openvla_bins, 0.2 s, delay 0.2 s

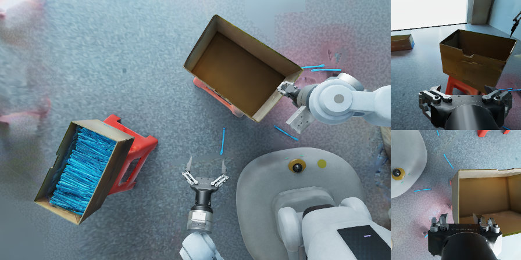R 284 -107 906, -3 -17 98, -76 -63 -13, 61. L 40 89 974, 11 -87 49, 99 7 -10, 104. Camera 1515, -10 11 -99

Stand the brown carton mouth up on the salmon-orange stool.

127 129 129 128 128 127 149 128 128 128 128 128 128 255
